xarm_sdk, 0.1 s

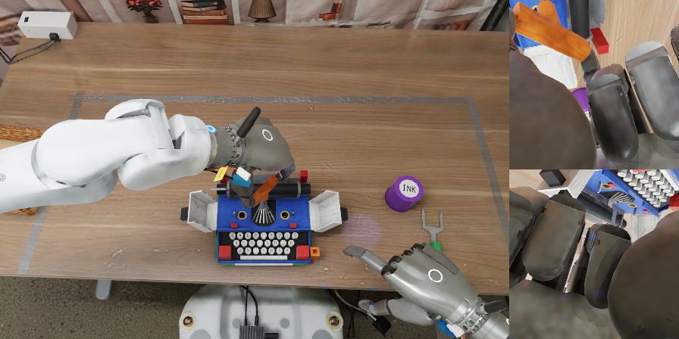R 291 -166 134, 26 40 -88, -87 -29 -40, 77, tips -75 -120 231, -71 -213 232, -30 -138 134, -6 -138 134, 8 -149 123. L 436 9 187, 2 17 -99, 75 -66 -10, 57, tips -72 132 223, -73 204 224, -35 150 122, -17 156 123, 5 158 114. Camera 182 13 778, 44 1 -90, 1 -100 -1
right.set_servo_cartesian([290.8, -165.9, 133.8, -155.6, 16.0, -64.4])
right.set_gripper_position(692)
right.move_thumb(-74.8, -120.0, 231.2)
right.move_index(-70.7, -213.0, 231.6)
right.move_middle(-30.0, -138.2, 133.6)
right.move_ring(-6.1, -138.1, 134.5)
right.move_little(8.0, -149.1, 123.0)
left.set_servo_cartesian([435.7, 9.4, 186.8, -174.3, -8.0, 47.7])
left.set_gripper_position(514)
left.move_thumb(-71.8, 132.4, 222.5)
left.move_index(-73.3, 204.4, 223.5)
left.move_middle(-35.1, 150.2, 122.3)
left.move_ring(-16.6, 155.7, 122.7)
left.move_little(4.8, 158.4, 114.0)

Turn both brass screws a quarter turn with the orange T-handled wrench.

right.set_gripper_position(717)
right.move_thumb(-74.8, -120.1, 231.2)
right.move_index(-70.5, -212.5, 231.7)
right.move_middle(-30.0, -138.3, 133.5)
left.set_servo_cartesian([428.7, -3.5, 187.6, -174.2, -7.3, 56.7])
left.set_gripper_position(390)
left.move_thumb(-71.8, 132.3, 222.5)
left.move_index(-73.3, 204.5, 223.5)
left.move_little(4.7, 158.4, 113.9)
